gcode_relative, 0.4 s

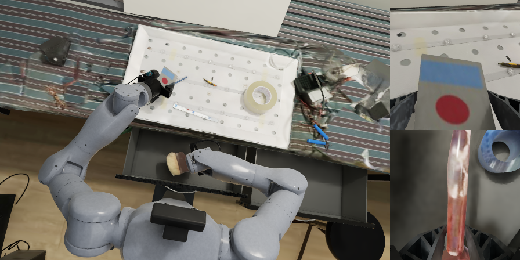R 237 -55 -118, 8 1 -100, -88 -47 -7, 17. L 507 131 83, 67 -36 -65, -33 -93 18, 70. Camera 147 26 1015, 19 -5 -98, 18 -98 8

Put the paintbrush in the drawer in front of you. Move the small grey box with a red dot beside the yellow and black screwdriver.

T1 G91 G1 X-7.0 Y66.8 Z-60.1 A-0.7 B3.6 C-5.9 S0.0
T2 G91 G1 X-2.9 Y-112.9 Z-12.4 A2.7 B1.5 C4.7 S29.3
